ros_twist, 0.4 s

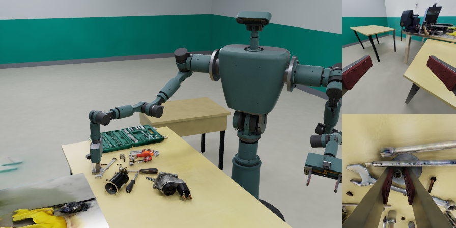R 595 -589 17, 0 0 -100, -82 -57 0, 16. L 515 417 180, 96 -1 -26, -1 -100 0, 86. Base. Camera 1751 479 862, -82 -46 -34, -49 87 0

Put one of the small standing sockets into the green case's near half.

right_twist: {linear: {x: -0.004, y: 0.000, z: 0.030}, angular: {x: 0.00, y: 0.01, z: 0.00}}
right_gripper: {position: 0.014}
left_twist: {linear: {x: 0.000, y: 0.000, z: 0.000}, angular: {x: 0.00, y: 0.00, z: 0.00}}
left_gripper: {position: 0.086}
cmd_vel: {linear: {x: 0.000, y: 0.000}, angular: {z: 0.000}}
